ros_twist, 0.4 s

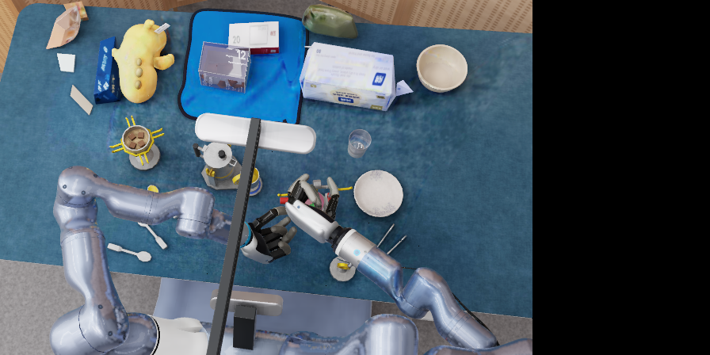R 356 -107 242, 86 -18 -47, 11 98 -17, 37, tips -17 97 121, -32 130 138, -27 82 75, -44 82 67, -61 88 57. L 314 -51 107, 92 -32 -23, -26 -5 -96, 27, tips 32 94 114, 58 123 134, 54 83 87, 90 89 99, 80 91 59. Camera -82 -48 1505, 32 3 -95, 11 -99 0

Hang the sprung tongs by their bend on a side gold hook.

right_twist: {linear: {x: -0.082, y: -0.100, z: -0.025}, angular: {x: 0.23, y: 0.14, z: -0.13}}
right_gripper: {position: 0.047}
right_thumb: {thumb_x: -0.001, thumb_y: -0.003, thumb_z: 0.003}
right_index: {index_x: 0.000, index_y: 0.004, index_z: 0.001}
right_middle: {middle_x: 0.000, middle_y: 0.000, middle_z: 0.000}
right_ring: {ring_x: 0.000, ring_y: 0.000, ring_z: 0.000}
right_little: {little_x: 0.000, little_y: 0.000, little_z: 0.000}
left_twist: {linear: {x: -0.021, y: 0.129, z: 0.003}, angular: {x: 0.01, y: 0.00, z: 0.01}}
left_gripper: {position: 0.034}
left_thumb: {thumb_x: 0.000, thumb_y: 0.000, thumb_z: 0.000}
left_index: {index_x: 0.000, index_y: 0.000, index_z: 0.000}
left_middle: {middle_x: 0.000, middle_y: 0.000, middle_z: 0.000}
left_ring: {ring_x: 0.000, ring_y: 0.000, ring_z: 0.000}
left_little: {little_x: 0.000, little_y: 0.000, little_z: 0.000}
